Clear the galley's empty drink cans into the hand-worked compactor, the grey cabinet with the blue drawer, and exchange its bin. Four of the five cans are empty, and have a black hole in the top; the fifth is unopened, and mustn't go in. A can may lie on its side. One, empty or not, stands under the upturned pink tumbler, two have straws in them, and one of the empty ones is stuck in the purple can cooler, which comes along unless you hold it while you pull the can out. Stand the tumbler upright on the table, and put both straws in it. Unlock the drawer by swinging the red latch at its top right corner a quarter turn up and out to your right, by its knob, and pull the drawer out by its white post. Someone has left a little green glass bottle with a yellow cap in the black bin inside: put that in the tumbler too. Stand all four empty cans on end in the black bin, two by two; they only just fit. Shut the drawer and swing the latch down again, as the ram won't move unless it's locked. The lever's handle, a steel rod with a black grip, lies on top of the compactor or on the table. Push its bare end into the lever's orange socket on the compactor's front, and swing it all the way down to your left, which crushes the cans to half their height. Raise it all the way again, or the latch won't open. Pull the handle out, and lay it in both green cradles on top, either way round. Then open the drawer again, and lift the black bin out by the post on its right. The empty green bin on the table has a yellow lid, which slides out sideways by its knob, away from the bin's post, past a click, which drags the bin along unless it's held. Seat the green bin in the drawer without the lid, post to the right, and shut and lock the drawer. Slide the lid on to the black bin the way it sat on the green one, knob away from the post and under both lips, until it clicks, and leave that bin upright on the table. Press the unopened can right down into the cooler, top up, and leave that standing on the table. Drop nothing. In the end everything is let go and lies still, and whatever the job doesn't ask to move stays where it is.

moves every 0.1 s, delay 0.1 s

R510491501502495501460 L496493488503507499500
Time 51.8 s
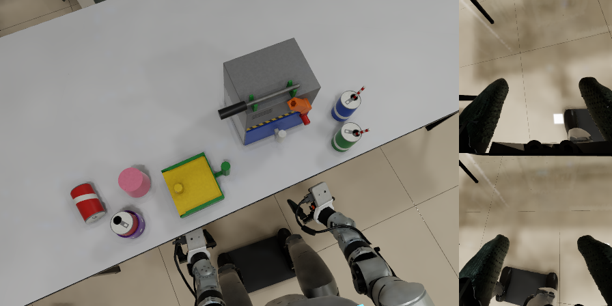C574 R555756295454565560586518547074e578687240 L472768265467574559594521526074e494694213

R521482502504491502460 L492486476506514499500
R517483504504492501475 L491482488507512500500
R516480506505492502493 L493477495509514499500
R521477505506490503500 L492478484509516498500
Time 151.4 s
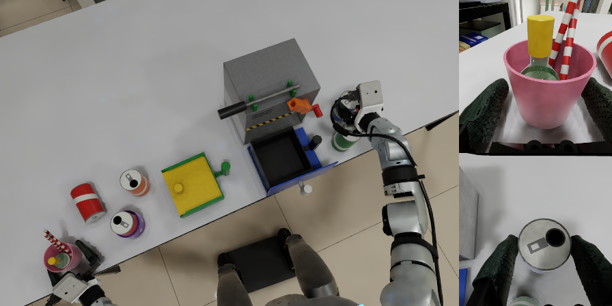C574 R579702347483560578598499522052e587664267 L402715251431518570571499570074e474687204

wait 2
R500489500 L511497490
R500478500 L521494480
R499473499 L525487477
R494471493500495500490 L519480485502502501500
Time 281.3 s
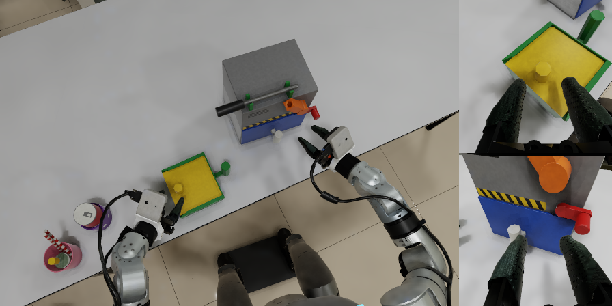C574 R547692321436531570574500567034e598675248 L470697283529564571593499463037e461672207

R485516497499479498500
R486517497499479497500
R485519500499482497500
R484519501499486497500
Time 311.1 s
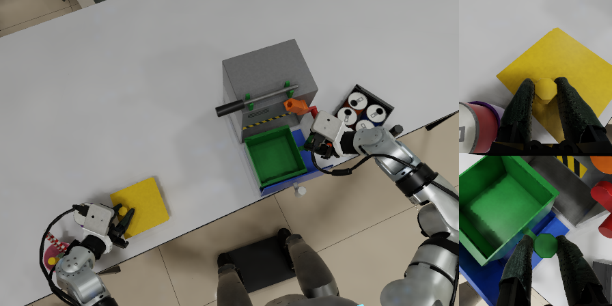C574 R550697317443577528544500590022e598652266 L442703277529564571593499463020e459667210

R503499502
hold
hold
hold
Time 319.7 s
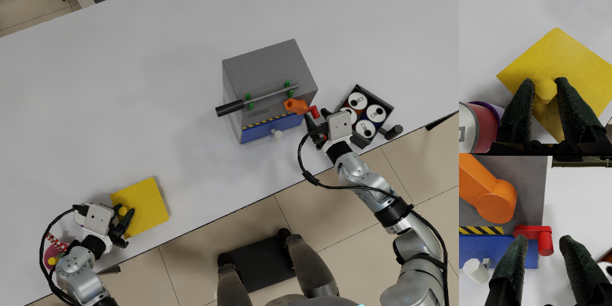C574 R553689333468530590594500534033e595673255 L442703277529564571593499463020e459667210

hold
R500500500500500500467
R500500500500500500467
R500500500500500500482
R499500499500499500485
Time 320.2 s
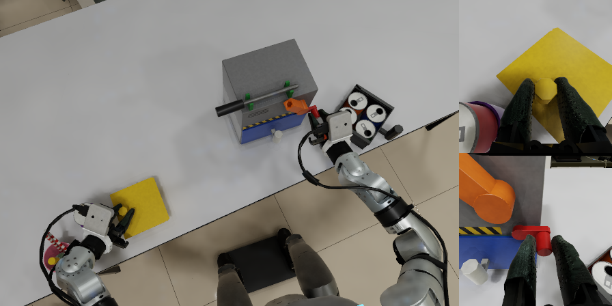C574 R554689334469530590594499533016e595673255 L442703277529564572593499463020e459667210

R499500499500499500485
R499500499500499500485
R498506499
R498511499
R495515498
R492515498
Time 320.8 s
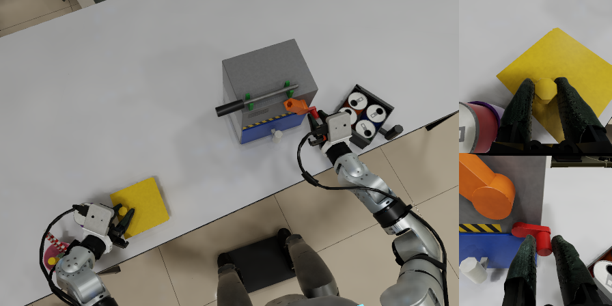C574 R554691333469530590594499533016e595674254 L442703277529564572593499463020e459667210

R490513497
R490510497
R491507497
R494504498
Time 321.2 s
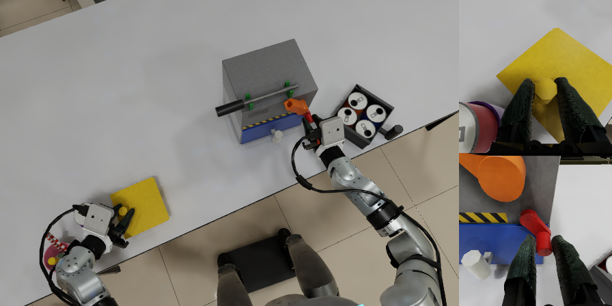C574 R551695332468530590594500533016e592676254 L442703277529564572593499463020e459667210

R493503498
R492503497
R490503497
R491502497
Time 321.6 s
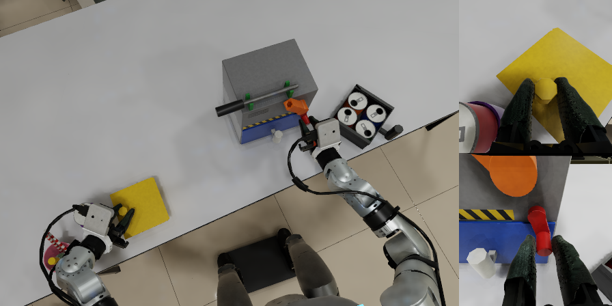C574 R549696332468530590594500533016e591676254 L442703277529564572593499463020e459667210

R493501498
R496501499
R497501499
R497501499
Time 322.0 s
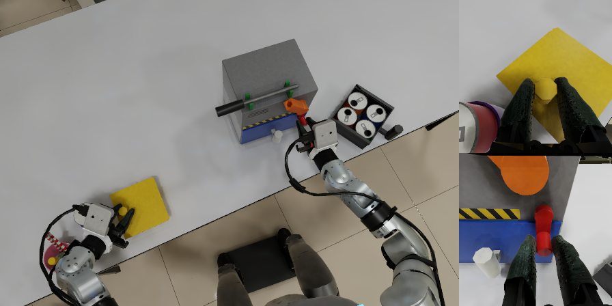C574 R548696331468530590594500533016e591677254 L442703277529564572593499463020e459667210

R497501499
R497501499
R498501499
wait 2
R498501499499500500525
R499501500499500500525
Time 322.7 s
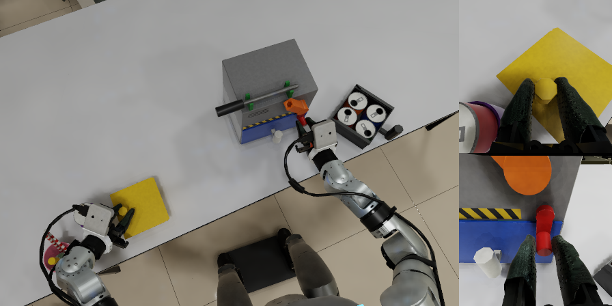C574 R547696331468530590594499534018e590677254 L442703277529564572593499463020e459667210

R500500500499501500519
R505498502
R504498502
R503498502
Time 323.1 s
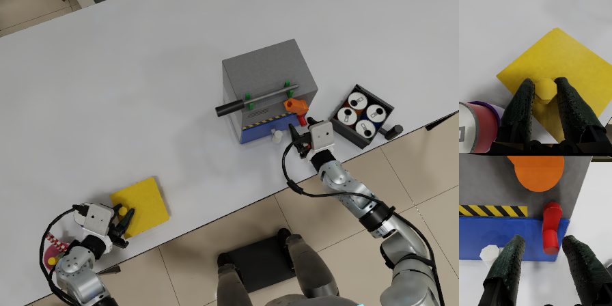C574 R546697331467531589594499535040e590677254 L442703277529564572593499463020e459667210

R503499501
R509495488
R514491475
R513489471
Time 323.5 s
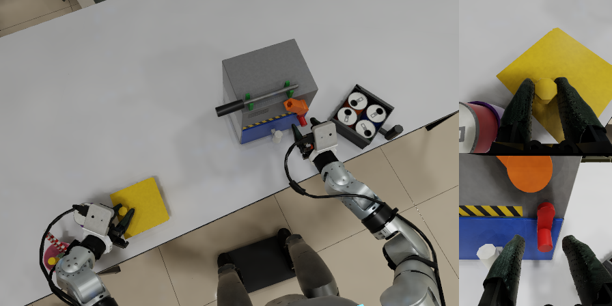C574 R549696329469531590594499533040e592676252 L442703277529564572593499463020e459667210

R519488480499501501500
R530490488498503500500
R538492492496504499500
R539494493496504500500
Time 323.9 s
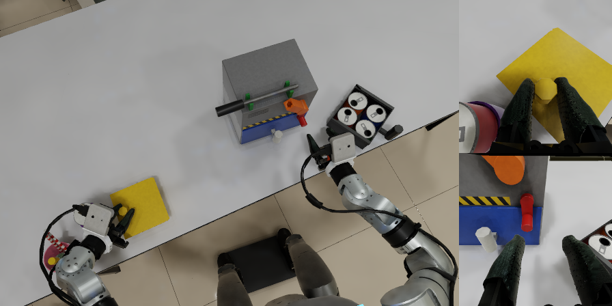C574 R558692322471533590595498531040e601674246 L442703277529564572593499463020e459667210

R540495494496504500500
R541496494496504500500
R528496497498503501500
R529498498498504501500
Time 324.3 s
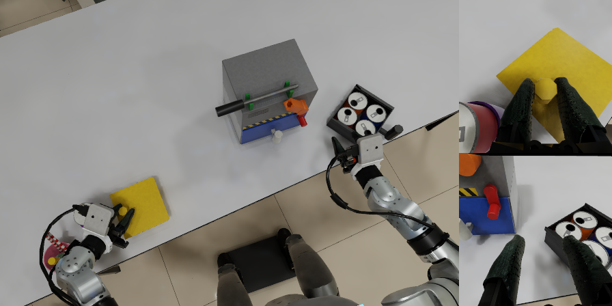C574 R571691319476538589596499527040e608668240 L442703277529564572593499463020e459667210

R535500498497504500500
R545503498495506499500
R533501500497504500500
R533504501497505500500
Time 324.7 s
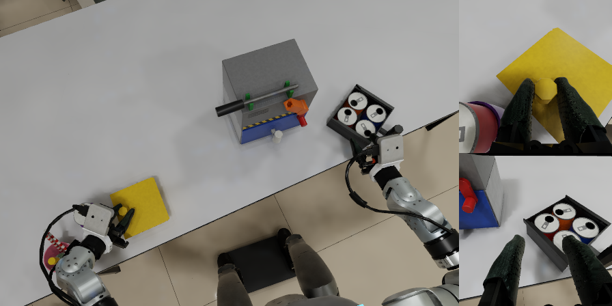C574 R582692318479542588597500523040e612664237 L442703277529564572593499463020e459667210

R538507501497505499500
R544509501496506498500
R535507501497505499500
R531507501497505499500
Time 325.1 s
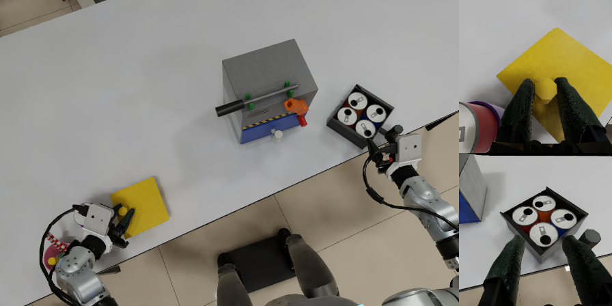C574 R593694319483545587598500519040e613662235 L442703277529564572593499463020e459667210

R528507500497504499500
R528507500498504499500
R525507500498504499500
R522506500498503498500
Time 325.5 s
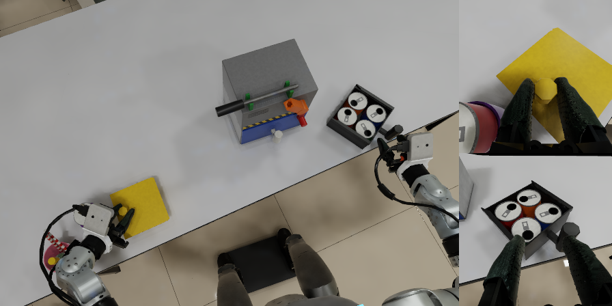C574 R600696319485547587599501516040e614661235 L442703277529564572593499463020e459667210

R519505499498503498500
R516503500499502498500
R515503500499502498500
R516502500499502498500
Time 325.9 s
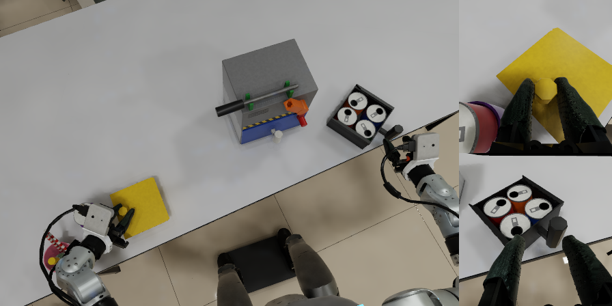C574 R604697319486549586599501515040e614661236 L442703277529564572593499463020e459667210

R516503500499503498500
R513502499499502498500
R510501499
R508501499
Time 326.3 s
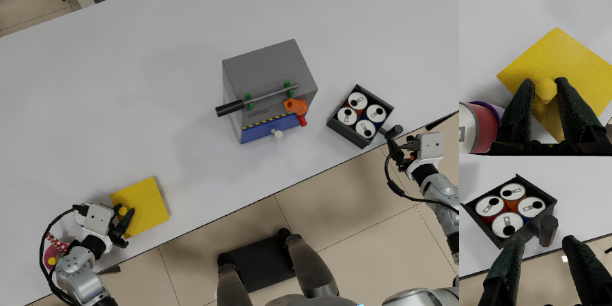C574 R606698320487550586599501514040e614661236 L442703277529564572593499463020e459667210

R508501499
R508501499
R507501498
R506501498
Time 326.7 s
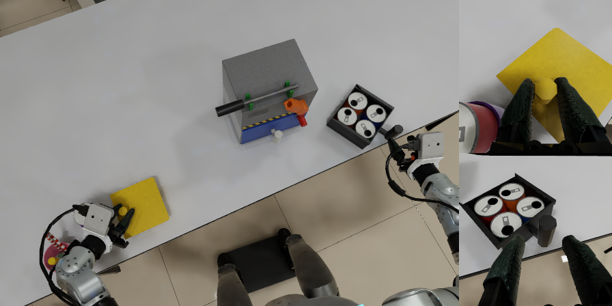C574 R607698320488550586599501514040e614660236 L442703277529564572593499463020e459667210

R504500499
R502499500
hold
hold
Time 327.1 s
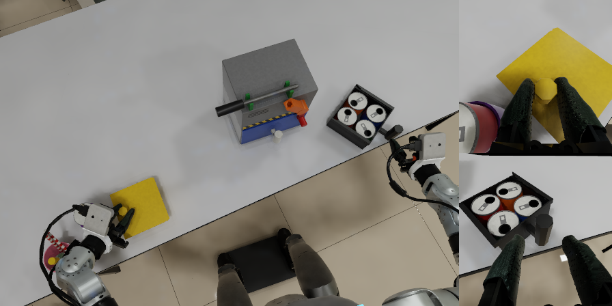C574 R608698319489550586599500513040e614660236 L442703277529564572593499463020e459667210

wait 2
R499504507
R499507512
R499511513
R499511506
R499509505
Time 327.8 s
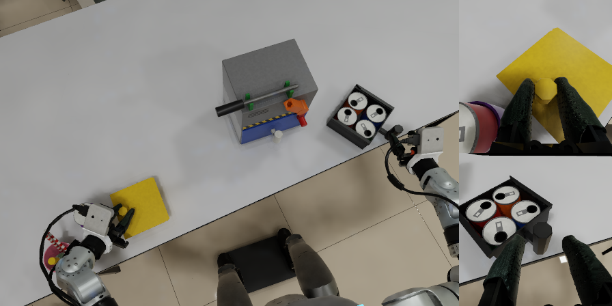C574 R608699323489550586599499513040e613662239 L442703277529564572593499463020e459667210

R498507505
R497507507
R497508506
R497508507
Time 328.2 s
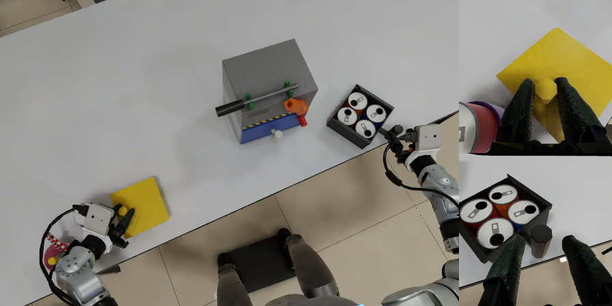C574 R608701326490550586599499512040e611663242 L442703277529564572593499463020e459667210

R497508506
R497506504
R497504502
R496503501
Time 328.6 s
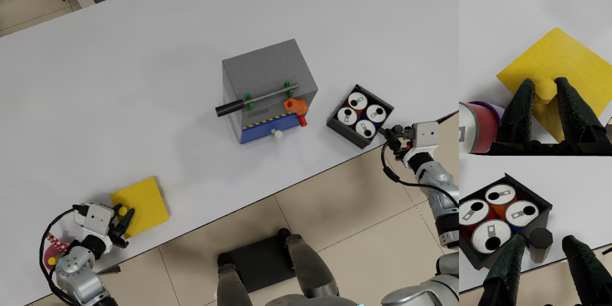C574 R609703327490550586599499512040e610664244 L442703277529564572593499463020e459667210

R495502501
R495501501
R495501501
R496501500
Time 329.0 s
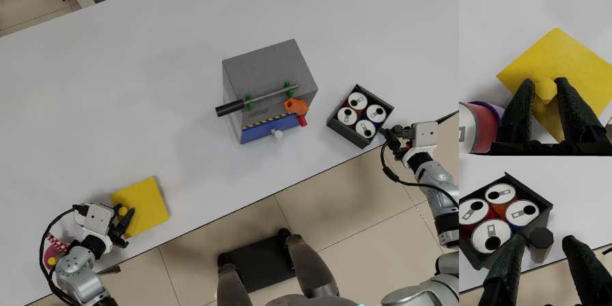C574 R608703328490551586599499512040e610664244 L442703277529564572593499463020e459667210

R497501500
R498500500
hold
hold
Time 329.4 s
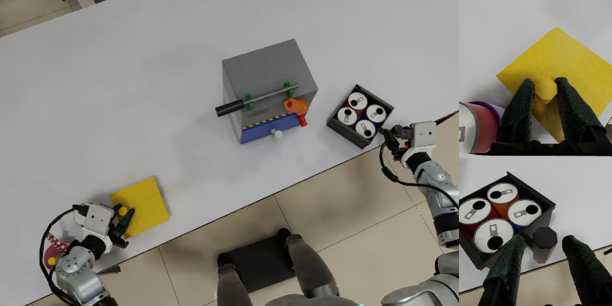C574 R608703328489551586599500513040e609664244 L442703277529564572593499463020e459667210

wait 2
R500500500501500500460
R500500500501500500460
R501500500500500500476
R501500500500500500479
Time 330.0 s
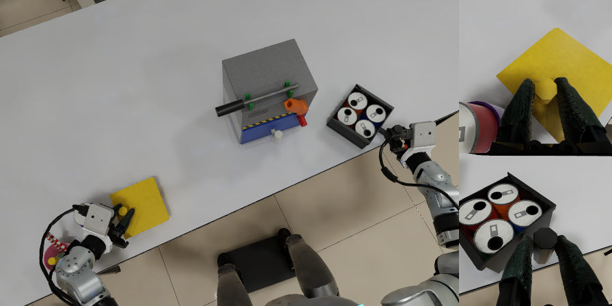C574 R607703328489550586599500513021e609664244 L442703277529564572593499463020e459667210

R501500500500500500479
R501500500500500500479
hold
hold
hold
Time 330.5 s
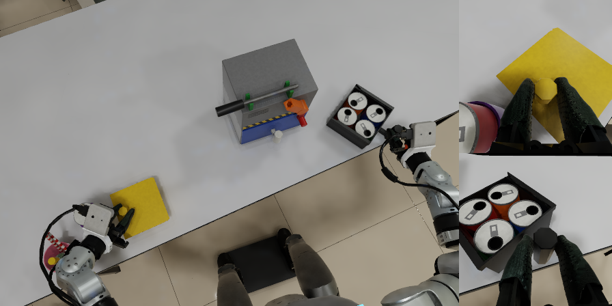C574 R607703328489550586599500513021e610664244 L442703277529564572593499463020e459667210

hold
R499488498
R498477495500499500490
R490473484501495501490
R482471478503491502490
R477470477504489502490
